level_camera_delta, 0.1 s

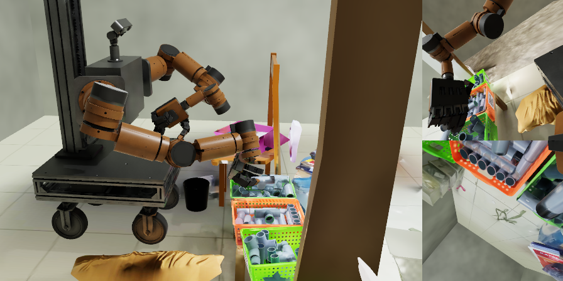R 208 789 1663, 79 61 -7, -17 11 -98, 28, tips -93 -77 146, -103 -122 147, -63 -118 142, -37 -90 42, -19 -109 35. L -188 673 1855, 27 59 -76, -94 -2 -35, 57, tips -96 73 150, -108 132 156, -83 149 151, -37 90 43, -18 109 35. Camera 973, 0 34 94, 100 0 0

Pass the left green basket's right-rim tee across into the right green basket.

R500500500500500500498t499500500i500500500m500500500r500500500l500500500 L454501496494514502499t500500500i500500500m500500500r500500500l500500500
